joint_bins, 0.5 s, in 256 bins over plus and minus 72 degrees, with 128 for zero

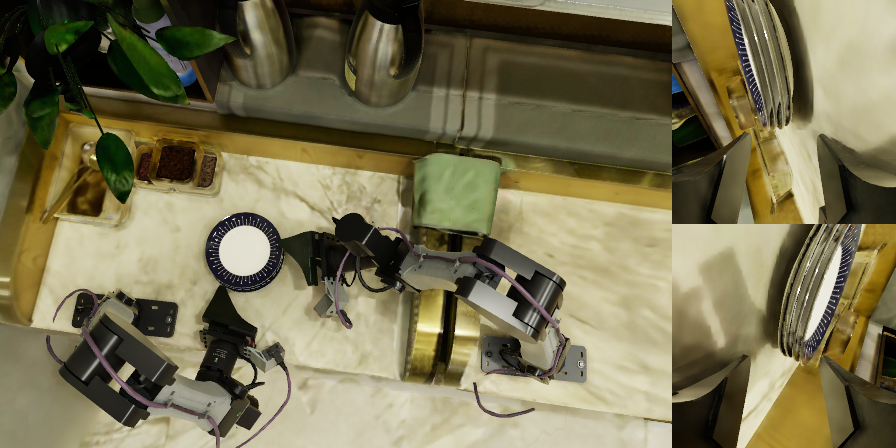R joints 65 117 53 31 -30 -109, 163 84 34, -15 87 -47, -10 46 88, 57. L joints -119 115 48 -64 -61 -42, 48 205 34, 92 -15 -36, -35 11 -93, 53. Camera -42 -21 1087, 24 3 -97, 11 -99 0

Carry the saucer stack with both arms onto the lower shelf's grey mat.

131 134 135 130 130 131 170 137 123 121 144 123 145 159
